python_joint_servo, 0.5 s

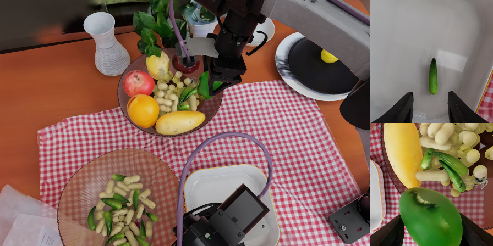R joints 21 131 134 -90 -20 -46, 395 -183 176, -7 34 -94, 92 -34 -20, 48. L joints -75 124 97 -47 3 18, 116 -66 68, 2 -28 -96, -100 6 -4, 33. Camera 117 25 698, 38 -19 -91, -45 -89 0
right.servo_j([0.373, 2.280, 2.334, -1.565, -0.355, -0.802])
right.gripper.move(0.048)
left.servo_j([-1.309, 2.164, 1.693, -0.821, 0.057, 0.317])
left.gripper.move(0.033)

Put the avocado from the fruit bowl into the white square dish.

right.servo_j([0.373, 2.277, 2.343, -1.569, -0.351, -0.802])
right.gripper.move(0.044)
left.servo_j([-1.312, 2.107, 1.693, -0.801, 0.069, 0.319])
